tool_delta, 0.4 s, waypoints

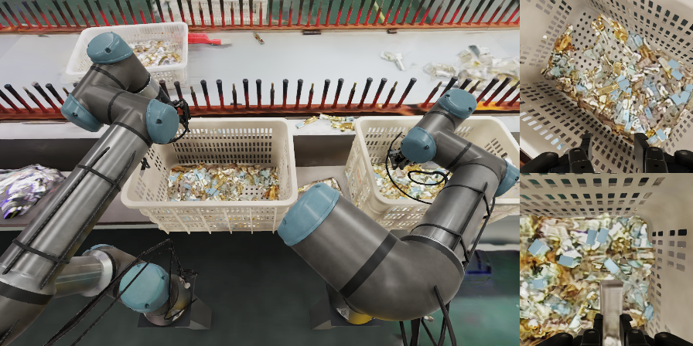R 459 737 523, 0 99 13, -100 0 1, 19. L -243 606 554, 20 97 14, -80 25 -54, 45. Camera 977, 0 83 56, 100 0 0

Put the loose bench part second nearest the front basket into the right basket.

R508424625498508501481 L500500500500500500499
